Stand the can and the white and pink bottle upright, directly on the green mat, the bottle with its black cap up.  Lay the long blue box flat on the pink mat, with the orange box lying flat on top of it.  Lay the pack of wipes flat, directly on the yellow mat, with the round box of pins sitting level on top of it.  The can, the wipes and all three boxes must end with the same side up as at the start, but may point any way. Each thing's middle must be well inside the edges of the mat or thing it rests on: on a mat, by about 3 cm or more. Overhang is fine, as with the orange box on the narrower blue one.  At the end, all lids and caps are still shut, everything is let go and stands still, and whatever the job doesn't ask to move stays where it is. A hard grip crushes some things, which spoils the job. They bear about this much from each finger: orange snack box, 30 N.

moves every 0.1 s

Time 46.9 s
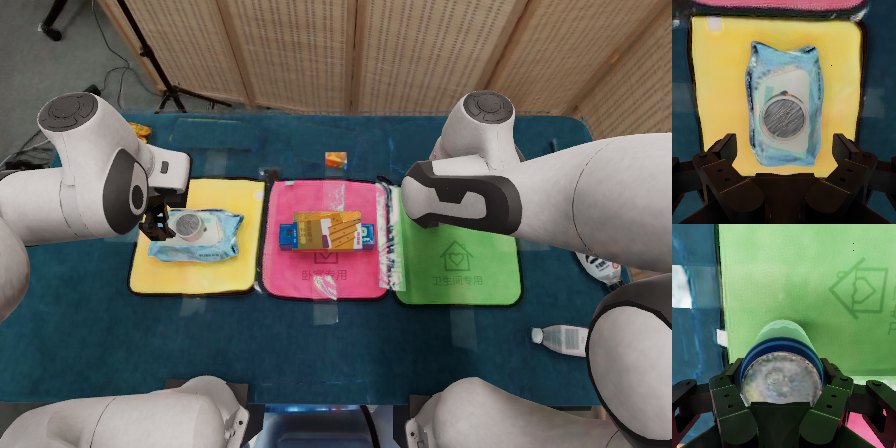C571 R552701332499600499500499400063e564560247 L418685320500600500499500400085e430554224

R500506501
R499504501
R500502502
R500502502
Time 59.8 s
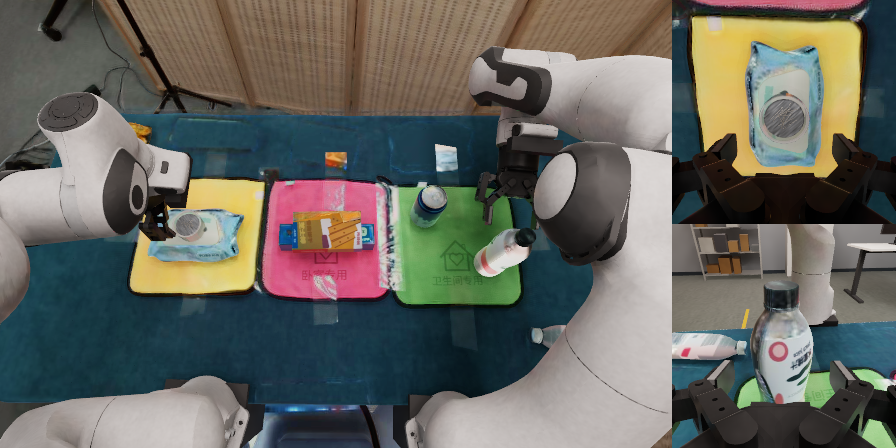C571 R587683312489535407401500512085e576590282 L418685320500600500499500400085e430554224

R501458516
R500468505
R499477504
R498490501
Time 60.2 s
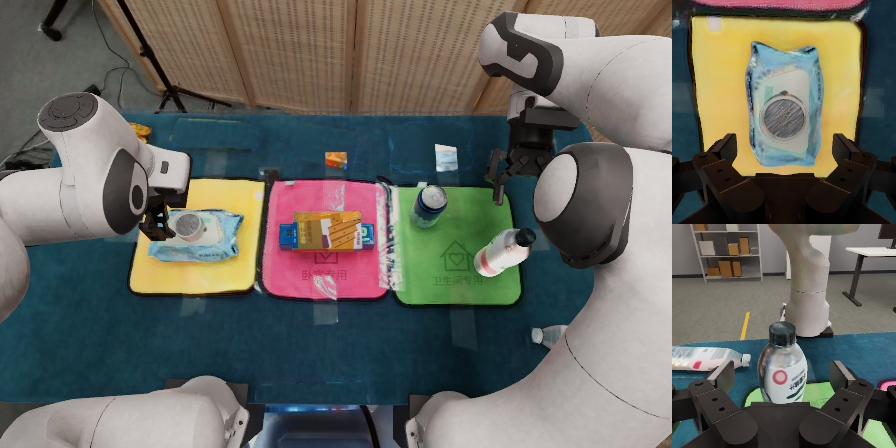C571 R587671315488535407401500512085e576589281 L418685320500600500499500400085e430554224

R499497500
hold
hold
hold
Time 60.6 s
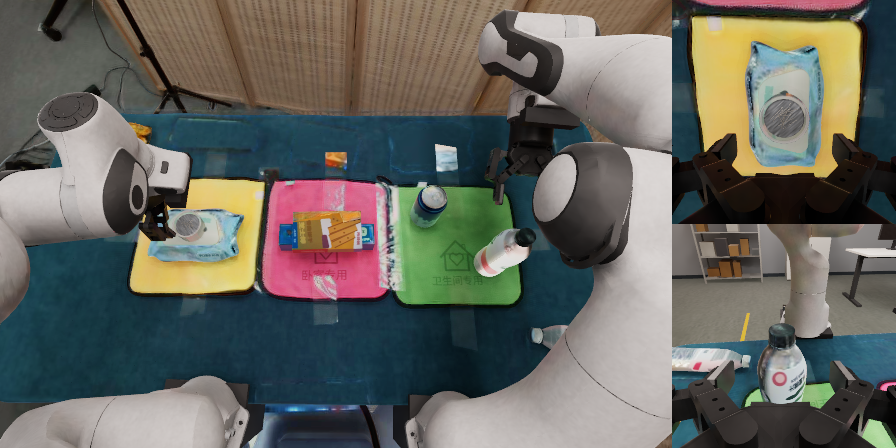C571 R587671315488535407401500512085e575589281 L418685320500600500499500400085e430554224

hold
hold
hold
hold
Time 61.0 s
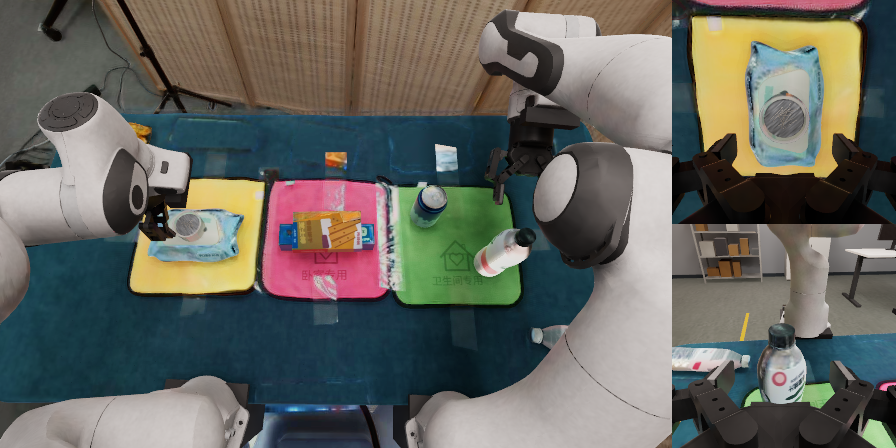C571 R587671315488535407401500512085e576589281 L418685320500600500499500400085e430554224

hold
hold
hold
hold
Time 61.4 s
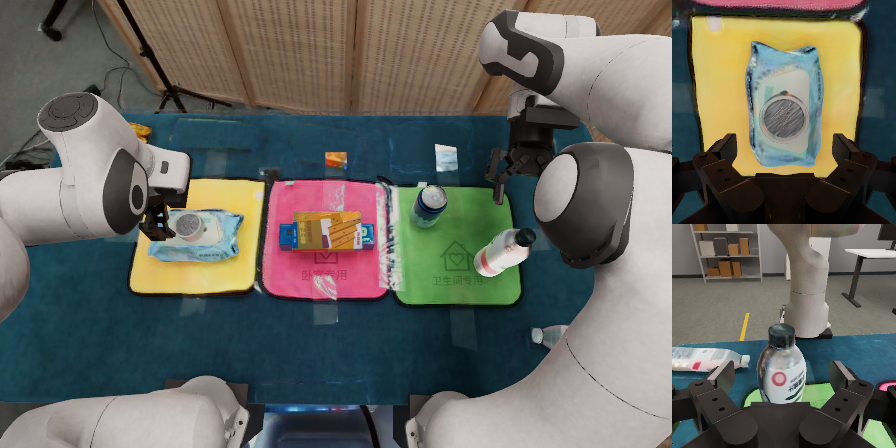C571 R587671315488535407401500512085e576589281 L418685320500600500499500400085e430554224

done
